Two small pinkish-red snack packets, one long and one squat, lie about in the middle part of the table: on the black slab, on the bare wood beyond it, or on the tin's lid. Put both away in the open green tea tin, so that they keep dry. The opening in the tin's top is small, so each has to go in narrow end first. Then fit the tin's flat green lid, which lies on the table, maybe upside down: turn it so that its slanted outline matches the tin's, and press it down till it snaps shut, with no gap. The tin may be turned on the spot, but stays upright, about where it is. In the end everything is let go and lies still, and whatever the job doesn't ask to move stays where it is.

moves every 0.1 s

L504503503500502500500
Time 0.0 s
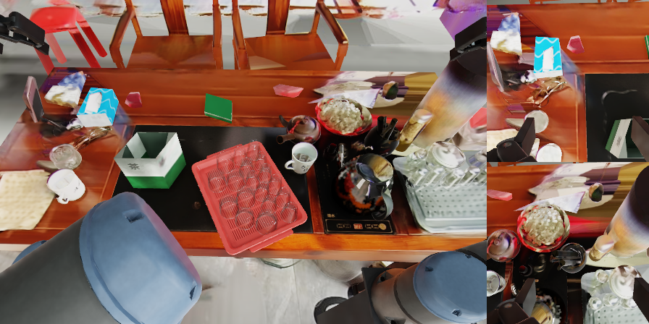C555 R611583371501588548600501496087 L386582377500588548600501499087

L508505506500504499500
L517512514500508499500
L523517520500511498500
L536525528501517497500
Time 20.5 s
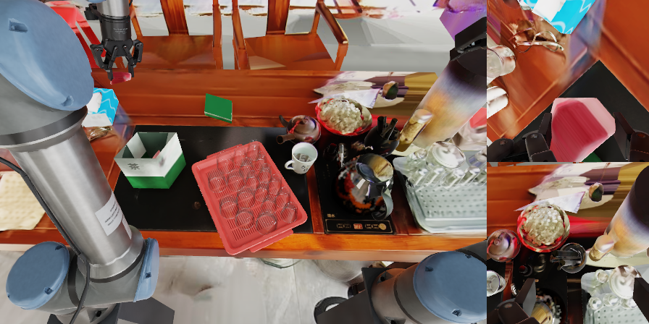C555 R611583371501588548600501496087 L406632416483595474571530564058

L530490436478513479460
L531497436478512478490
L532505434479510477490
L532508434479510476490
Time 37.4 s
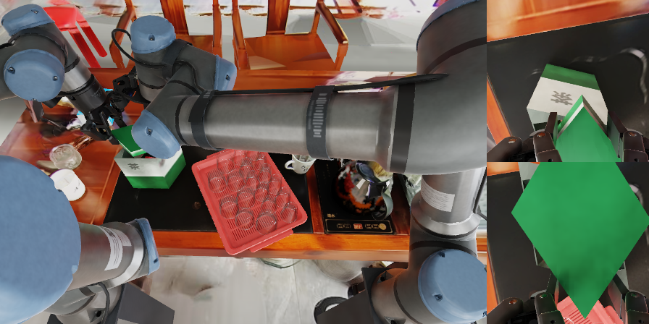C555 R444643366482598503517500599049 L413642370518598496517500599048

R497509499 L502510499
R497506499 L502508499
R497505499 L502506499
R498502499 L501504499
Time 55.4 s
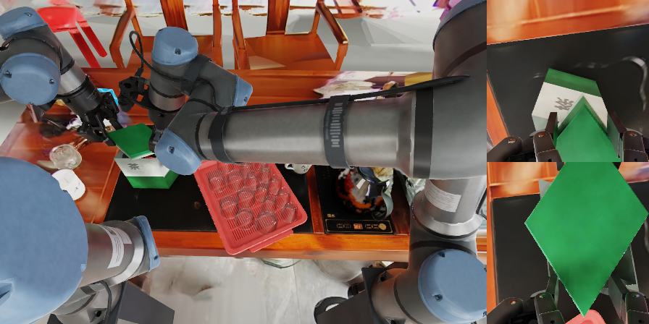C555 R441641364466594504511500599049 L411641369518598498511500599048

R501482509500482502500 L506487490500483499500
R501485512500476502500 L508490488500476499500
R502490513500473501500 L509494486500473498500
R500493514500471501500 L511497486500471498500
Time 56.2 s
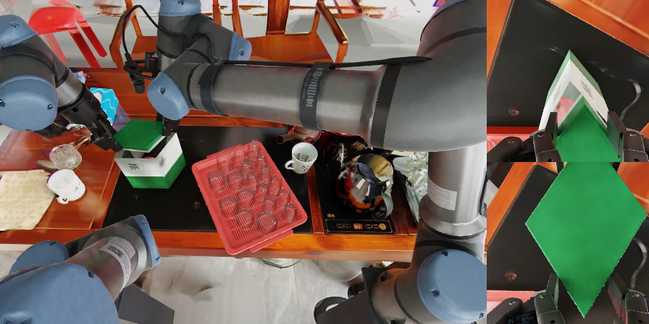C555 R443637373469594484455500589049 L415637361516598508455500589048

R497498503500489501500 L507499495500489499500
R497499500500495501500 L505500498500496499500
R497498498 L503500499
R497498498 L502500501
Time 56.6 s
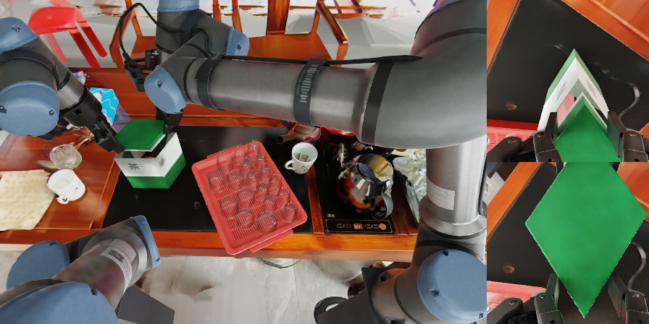C555 R443636374470594481447500585049 L416637360516598510447500585048

R497498498 L502500501
R497498498 L503500501
R497498498 L503500500
R497498498 L503500500
R497498497 L502500500
R497498497 L502500501
R497498497 L502500501
R497498498 L503500500
R497498498 L503500500
R497498498 L503500500
R497499497 L503500500
R497499497 L503500500
R497501497 L503503500
R497504497 L503505500
R497509497 L503510500500499499500
R497512497 L503513500
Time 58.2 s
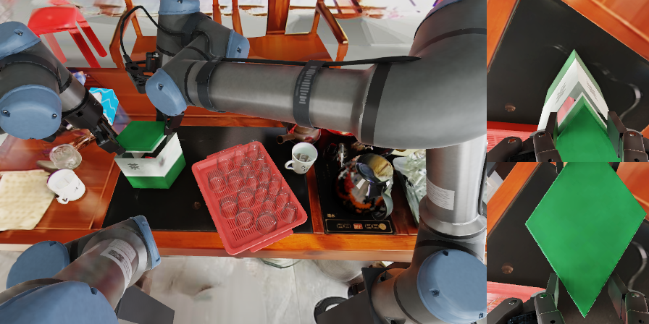C555 R443638374470594481447500585049 L416639360515598510447500585048

R497513497 L503514500
R497511497 L503512500
R497509497 L502510500
R497508497 L502509500
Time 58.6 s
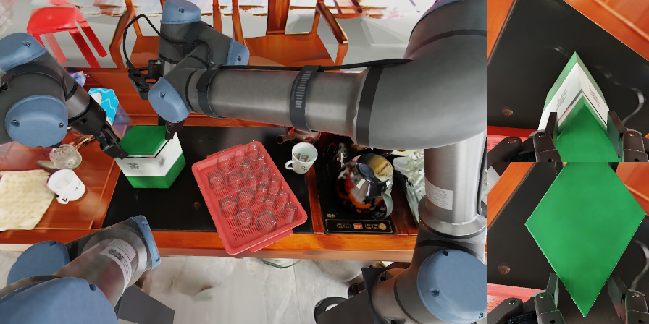C555 R442642374470594481447500585049 L416643360515598510446500584048

R497506497 L502506500
R498505497 L503505500
R499502498499499500511 L502502500500500500511
R499501498500499500511 L501501499500500500511
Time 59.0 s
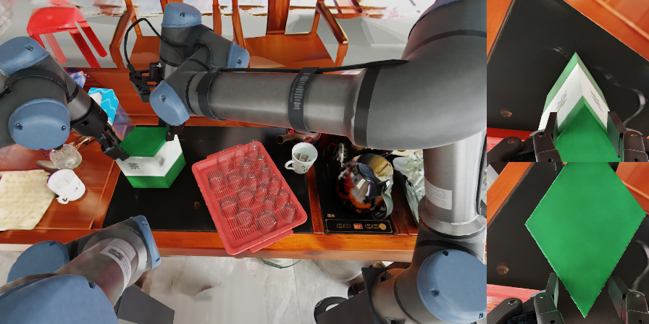C555 R442644374470593481446500584054 L416644360515598510446500584054

R500500499500499500511 L499501498500500500511
R502500501 L497501498
R503499501 L497501499
R503499500 L498500499
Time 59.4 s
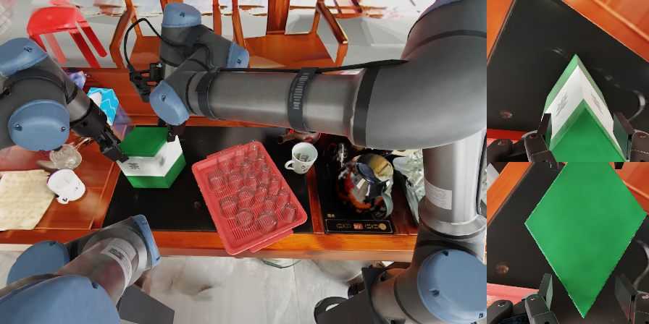C555 R443644374470594481446500584060 L416645360515598510446500584059

R502499500
hold
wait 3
R500496499 L500497500
R500494499 L500494500
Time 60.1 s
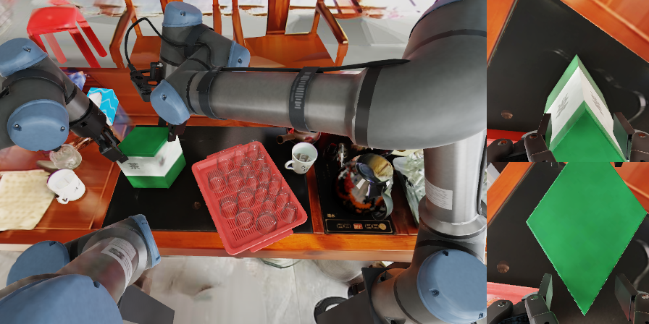C555 R443643374470594481446500584060 L415644359516598510446500584059

R500488499 L496487499
R499482500 L491483498
R495481498501500498460 L478478495
R492483496502500496460 L468477492
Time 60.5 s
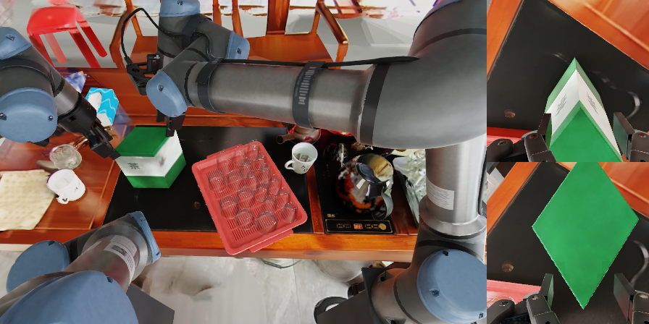C555 R443638374471594481446500584050 L411638358516598510446500584059

R486489493505500492460 L456477487
R484495491507500490460 L451479484
R480499489508500488475 L453483482
R480500489508500487483 L458487483
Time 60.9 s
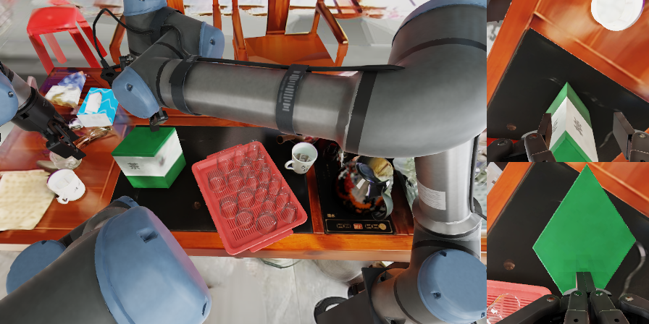C555 R437635371483598489446500584001 L394632352516598510446500584059

R480501489507500487500 L470492487
R481501489507500488500 L478494491
R485503491506500491500 L490497496
R488505493505500493500 L495498498
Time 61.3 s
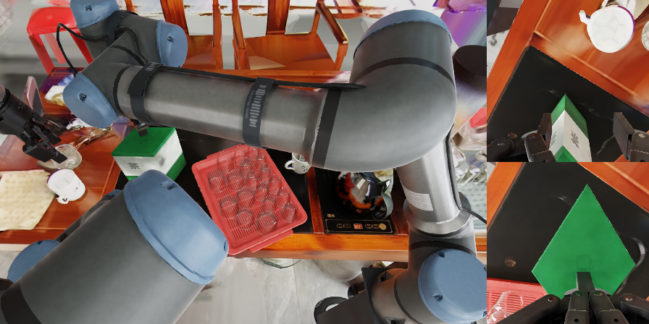C555 R431635367497600498446500584000 L387630349516598510446500584059

R494508496503500496500
R496510498
R499509500
R499509500
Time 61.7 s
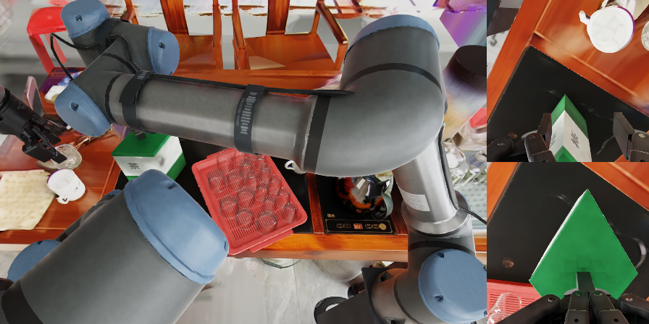C555 R430638366499600499446500584000 L387630349516598510446500584059

R500507500
R500507500
R500507500
R500507500
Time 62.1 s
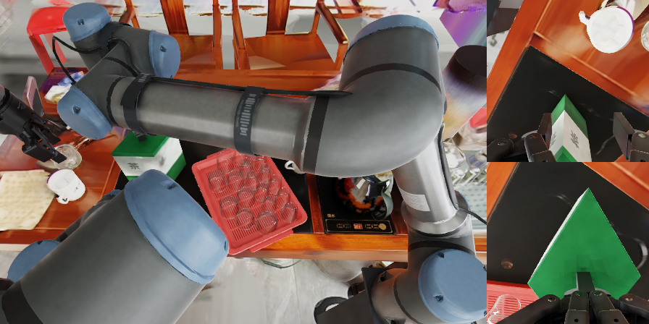C555 R430639366499600499446500584000 L387630349516598510446500584059

R500507500
R500506500
R500506500
R500506500
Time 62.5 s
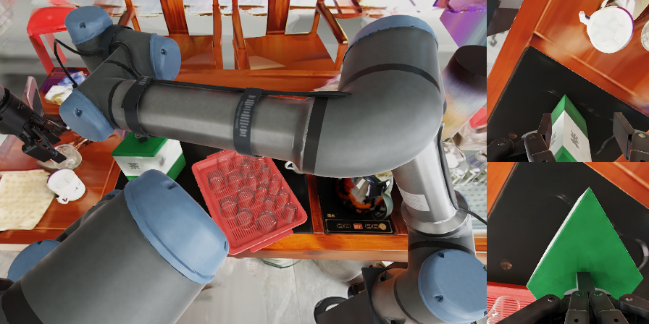C555 R430641366499600499446500584000 L387630349516598510446500584059

R500506500
R500506499
R500500500
R500500500
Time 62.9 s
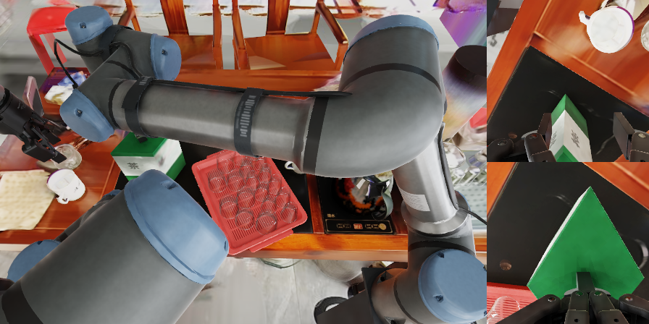C555 R430640366499600499446500584000 L387630349516598510446500584059

hold
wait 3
R500496500
R500492500
R501481501
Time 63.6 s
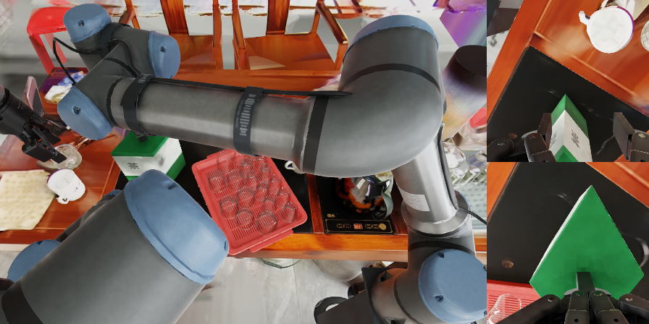C555 R430639366500600499446501584000 L387630349516598510446500584059

R502472502
R506462505500500501540
R509458508500500501540
R512457509500500501540
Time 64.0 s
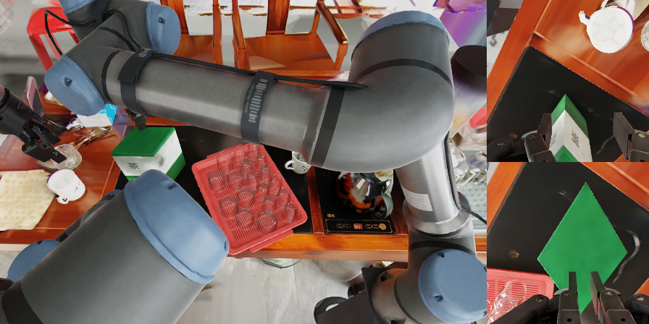C555 R432626368499600499446500584022 L387630349516598510446500584059

R512459509500500500540
R510470507500500500540
R507478505500500500540
R503490502500500500532
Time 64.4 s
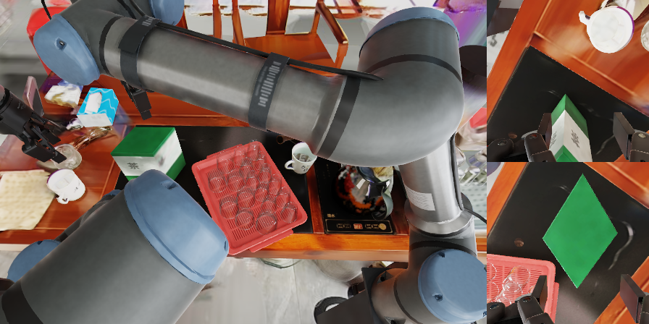C555 R436617370500600499446500584068 L387630349516598510446500584059

R501494501500500500519
R500499501500500501506
hold
hold
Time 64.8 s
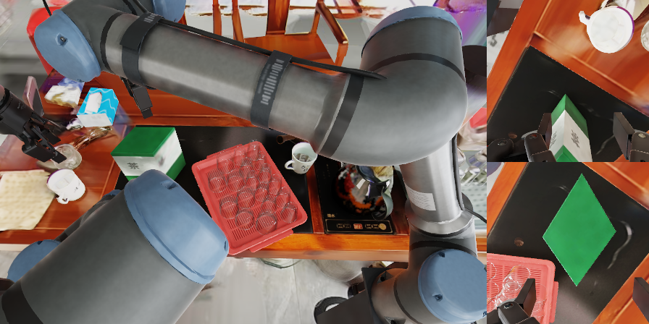C555 R436616371499600499446500584087 L387630349516598510446500584059

hold
hold
hold
hold
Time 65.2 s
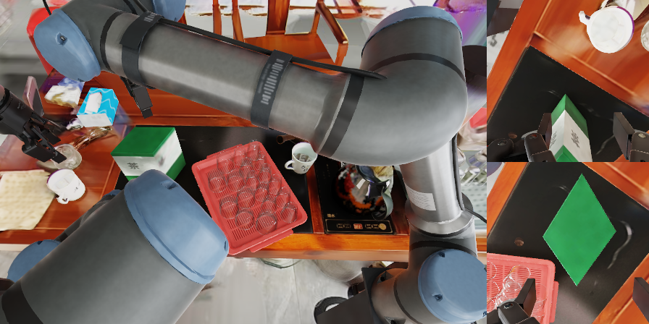C555 R436615371499600499446500584087 L387630349516598510446500584059

hold
hold
hold
hold
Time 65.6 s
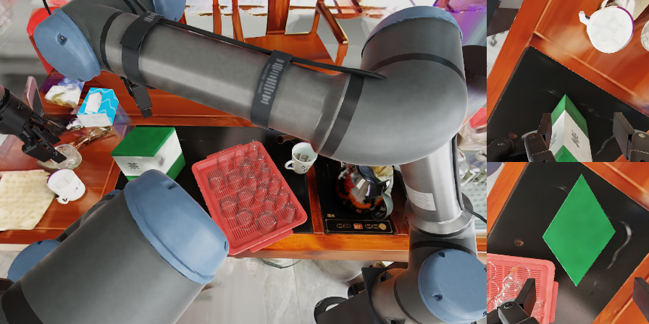C555 R436615371499600499446500584087 L387630349516598510446500584059

hold
hold
hold
hold
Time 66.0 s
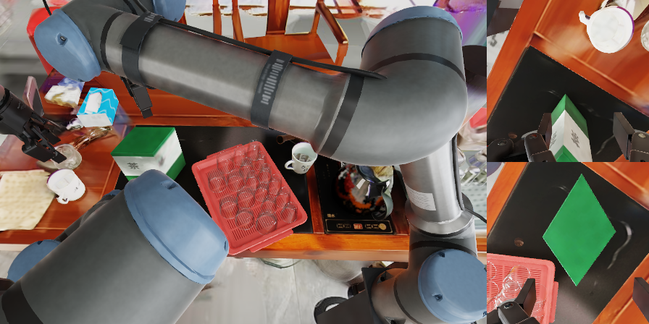C555 R436616371499600499446500584087 L387630349516598510446500584059

done
